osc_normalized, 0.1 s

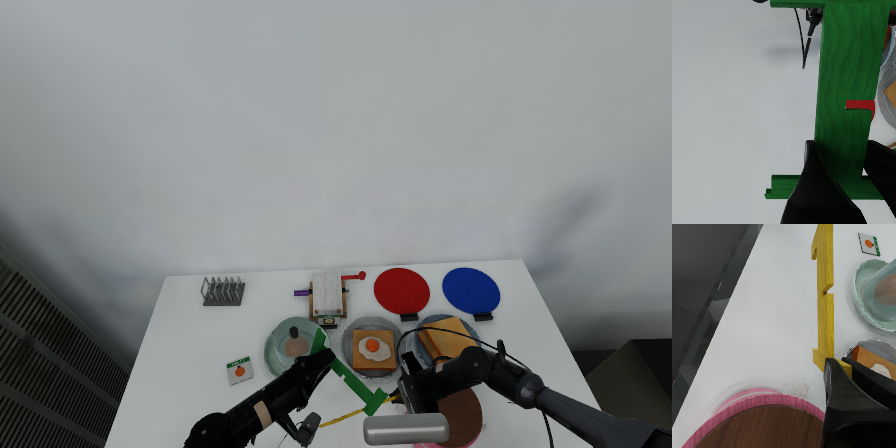R 172 -65 146, 6 62 -78, 92 27 28, 6. L 190 79 298, 60 -79 -15, 1 20 -98, 40. Camera -101 59 959, 70 -2 -71, -5 -100 -2

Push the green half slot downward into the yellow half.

[0.000, 0.000, 0.000, 0.000, 0.000, 0.000, 1.00, -0.031, -0.071, -0.016, 0.042, -0.024, -0.098, 1.00]
